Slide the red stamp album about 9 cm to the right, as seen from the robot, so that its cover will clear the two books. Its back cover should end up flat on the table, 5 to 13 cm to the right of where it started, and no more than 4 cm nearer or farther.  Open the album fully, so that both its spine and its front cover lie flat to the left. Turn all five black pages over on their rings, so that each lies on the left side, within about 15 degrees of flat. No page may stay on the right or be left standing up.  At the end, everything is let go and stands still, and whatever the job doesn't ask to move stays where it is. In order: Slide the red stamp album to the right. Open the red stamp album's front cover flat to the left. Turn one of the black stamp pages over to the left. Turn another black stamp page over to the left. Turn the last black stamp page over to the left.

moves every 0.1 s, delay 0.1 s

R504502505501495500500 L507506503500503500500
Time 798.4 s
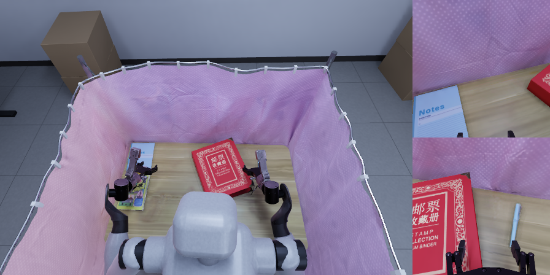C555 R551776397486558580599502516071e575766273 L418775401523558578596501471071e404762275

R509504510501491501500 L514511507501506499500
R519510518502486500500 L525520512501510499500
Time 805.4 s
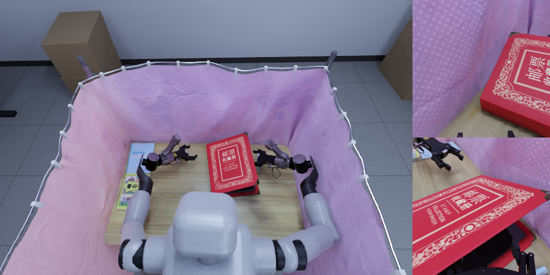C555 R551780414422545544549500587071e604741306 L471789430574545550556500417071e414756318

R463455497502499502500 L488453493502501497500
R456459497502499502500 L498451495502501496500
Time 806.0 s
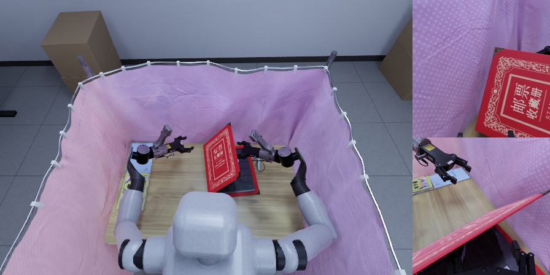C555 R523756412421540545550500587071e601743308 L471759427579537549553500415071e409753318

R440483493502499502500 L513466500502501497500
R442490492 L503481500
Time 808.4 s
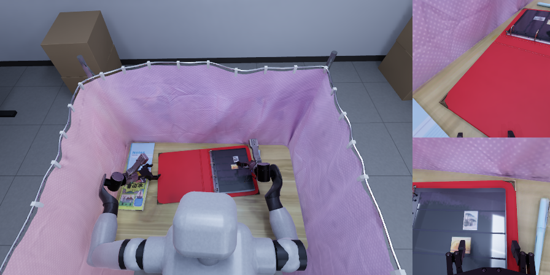C555 R546799415484576563599512512071e575764298 L422802407556563554564508424071e391751293

R500517500 L535510509496501495500
R500511499 L517508505498500498500
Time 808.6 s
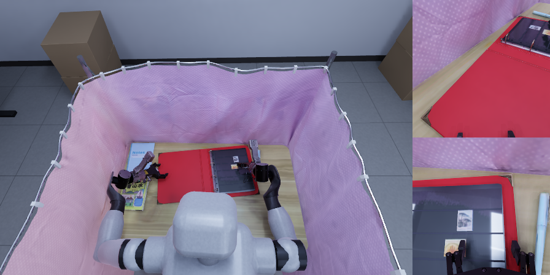C555 R546803416486577563599512508071e574764298 L432805409560562550564501423071e395754297

R501509498e510496501 L506505502
R502505499e512495502 L499504500
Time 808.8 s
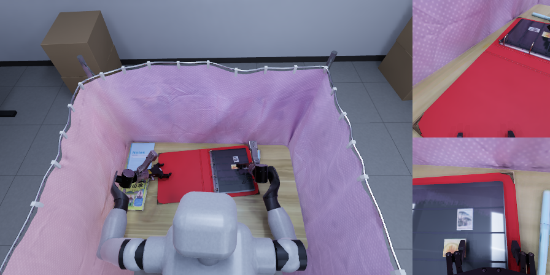C555 R546805415485577562599513508071e576764298 L434806410561561550564500423071e396755298

R503504500 L500504500
R502502500 L500502500
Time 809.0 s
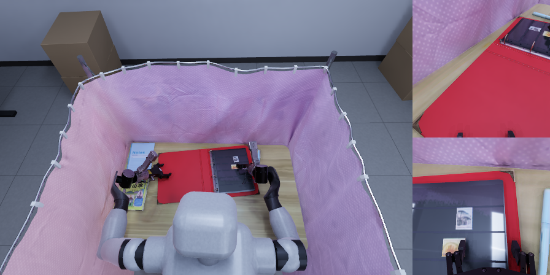C555 R546805415485577562599512509071e577763298 L434807410561561550564500423071e396755298

hold
hold
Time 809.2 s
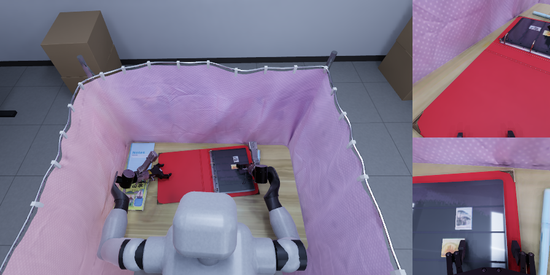C555 R547806415486577562599512508071e577763299 L434807410561562550564500423071e397755298

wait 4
R496501498 L501502500
R491502497 L502504501
R488502497 L503505500
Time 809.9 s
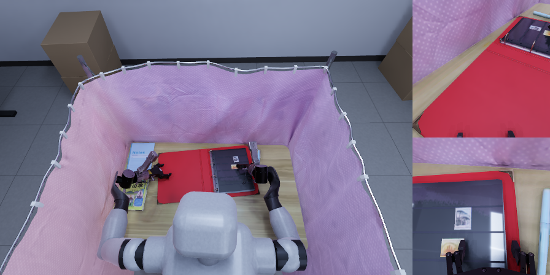C555 R546806415487577563599511508071e577763298 L434807410561561551564501423071e397755298

R487502497 L504505499
R492497498499500502500e505497503 L503505498
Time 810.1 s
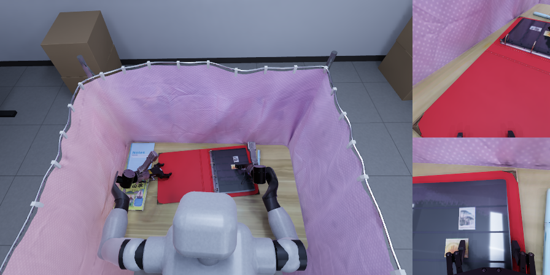C555 R544806415487577563599511508071e576764299 L434807411561561551564501423071e397755298

R495493498499499504500e510495503 L503505498
R494476499498498511500 L502505498
